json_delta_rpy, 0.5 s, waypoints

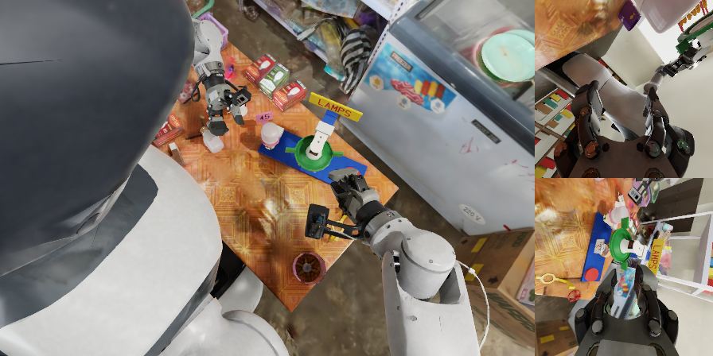R 363 -164 313, 27 79 -55, 44 41 80, 31. L 307 139 207, -42 -87 -27, 56 -48 68, 73. Camera 128 -177 925, 20 19 -96, 71 -71 1

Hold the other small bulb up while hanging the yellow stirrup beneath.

{"right": {"position": {"x": -15.6, "y": -25.2, "z": -11.8}, "rotation": {"roll": 15.2, "pitch": 5.9, "yaw": -14.7}}, "left": {"position": {"x": -11.8, "y": 16.8, "z": -14.4}, "rotation": {"roll": 1.0, "pitch": -15.9, "yaw": -15.8}, "grip": 0.61}}
